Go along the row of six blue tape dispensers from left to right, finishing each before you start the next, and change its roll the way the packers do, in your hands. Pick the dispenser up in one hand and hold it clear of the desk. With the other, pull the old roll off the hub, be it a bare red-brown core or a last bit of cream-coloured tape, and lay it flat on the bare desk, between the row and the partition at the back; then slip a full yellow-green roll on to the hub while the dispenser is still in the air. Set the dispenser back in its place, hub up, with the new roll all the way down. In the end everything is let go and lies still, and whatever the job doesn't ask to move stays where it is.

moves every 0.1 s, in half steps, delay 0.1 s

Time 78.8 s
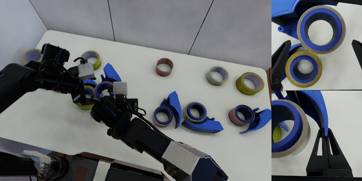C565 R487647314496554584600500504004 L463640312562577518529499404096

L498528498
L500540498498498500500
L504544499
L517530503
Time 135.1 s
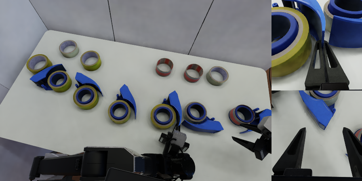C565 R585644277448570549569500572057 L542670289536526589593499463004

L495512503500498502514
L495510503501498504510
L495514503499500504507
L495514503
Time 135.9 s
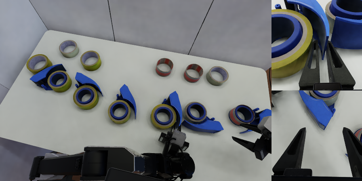C565 R585644277448570549568499574057 L541670289535527590593501463014

R475526519496468503500 L501430485
R472532524496462503500 L501416484501502494500
R470536523496460503500 L494424491500510498500
R470538523494460501500 L489438498497516505500
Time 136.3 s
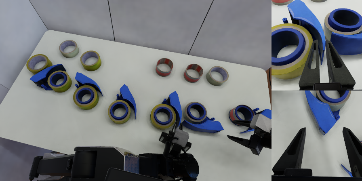C565 R581648280438570536548497588057 L541657288537527589592500461014

R470536523492460502500 L478448504495524507500
R470534523494458501500 L470454512493530508500
R472534522494462501500 L457460519493532508500
R473532520494466501500 L451460520496532509500
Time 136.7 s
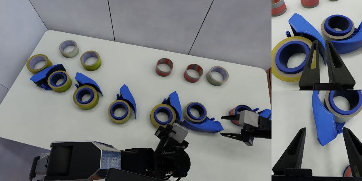C565 R576653284431570519524498597057 L537649288553533578582504442014

R480522512494476501500 L447464521496532511540
R488516509494486501500 L447468519494534511540
R493508504496494501500 L447468521494532511540
R496504501 L447468521495530513540
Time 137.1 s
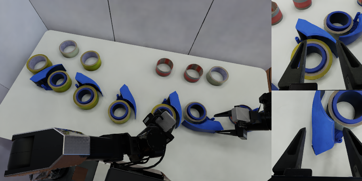C565 R574656286429569510514500599057 L528643291568541561563509423059

L449464521495530513538
L450460523494532511522
L450462523494532509508
L450462525496530509500
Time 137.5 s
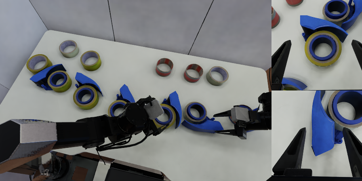C565 R573656286429569509513500599057 L518638294576551540541511409096

L450466525496530511500
L448468525494530511500
L450472527494530509500
L450476527494530509500
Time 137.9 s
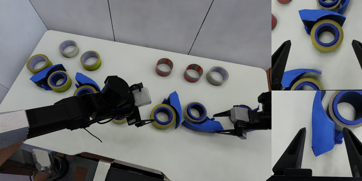C565 R573656286429570509513500599057 L509634297578560518516510402097

L448482527493530508500
L448484527493530506500
L448492527491530506500
L452494526493530504500
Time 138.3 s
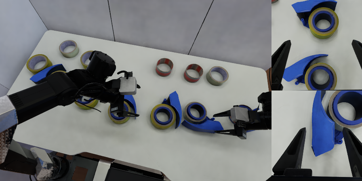C565 R573656286429570509513500599058 L499631300577564496490506401097

L470498521495516503500
L475502517496512501500
L476500511496520499500
L474502514496516501500
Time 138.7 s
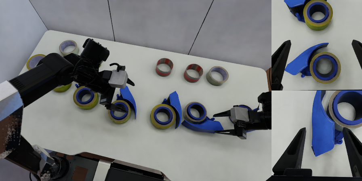C565 R573656286429570509513500599058 L492631302575564483475504403097

L480504514496512501500
L489500506498506500500
L491500508498506500500
L491502504498510498500
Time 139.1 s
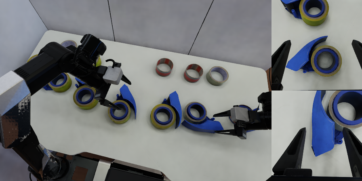C565 R573656286429570509513500599058 L489632303572565477468502405097

L487504507498510498500
L487504507498508500500
L487502507498508498500
L493500506
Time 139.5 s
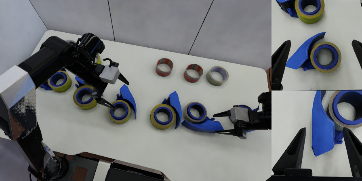C565 R573656286429570509513500599058 L487633304571564471461502408097

L499500504
hold
hold
hold
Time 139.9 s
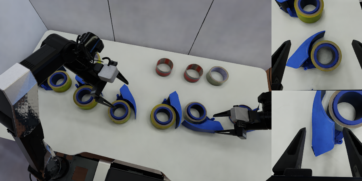C565 R573656286429570509513500599058 L486633304571564470461501408097

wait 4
R504510499
R510520498500504500500
R509530496
R507532494
R505532497
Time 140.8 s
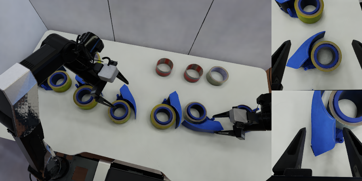C565 R574660285429570510513499599058 L486633304571564470461501408097

R504532497
R504524497
R504516497
R504508499
